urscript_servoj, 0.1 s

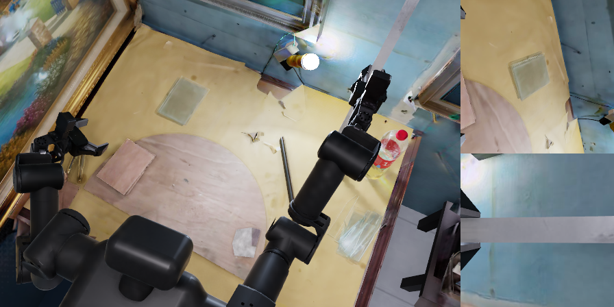R joints -59 -5 -6 -81 6 58 14, 759 -304 451, 97 2 -22, 2 -100 0, 28. L joints 16 18 41 -133 -8 53 -69, 363 420 198, 75 -33 -57, -41 -91 -1, 107. Camera 32 -194 1420, 33 15 -93, 41 -91 0
servoj([-1.0299, -0.0919, -0.1057, -1.4137, 0.1133, 1.0153, 0.2358]) # right
rq_move(188) # right
servoj([0.2795, 0.3159, 0.7133, -2.3166, -0.1334, 0.9244, -1.2059]) # left
rq_move(0) # left

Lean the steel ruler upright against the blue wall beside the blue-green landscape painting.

servoj([-1.0377, -0.1108, -0.0828, -1.3860, 0.0302, 0.9930, 0.1787]) # right
rq_move(255) # right
